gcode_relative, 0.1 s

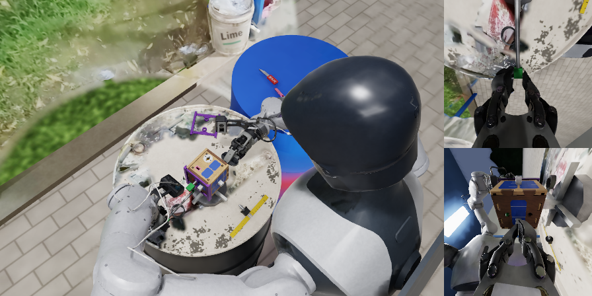R 385 -39 133, -6 100 -1, 0 -1 -100, 0. L 385 236 114, 2 -27 -96, -100 -7 0, 17. Camera -13 398 1192, 36 -37 -86, -72 -70 0

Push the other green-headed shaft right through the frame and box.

T2 G91 G1 X0.0 Y-3.1 Z0.1 A0.3 B0.3 C-0.4 S0.0
